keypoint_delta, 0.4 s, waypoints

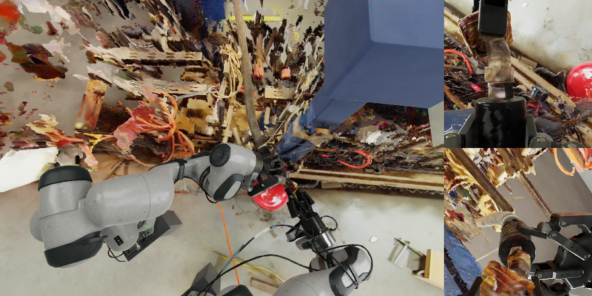R 263 929 113, -46 -3 89, -70 -61 -38, 44. L 208 931 183, 61 79 3, -73 58 -36, 45. Camera 2101, 0 96 28, 100 0 0

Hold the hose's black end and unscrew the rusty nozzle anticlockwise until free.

R493494497480471488528540517 L507505500529476512471523483
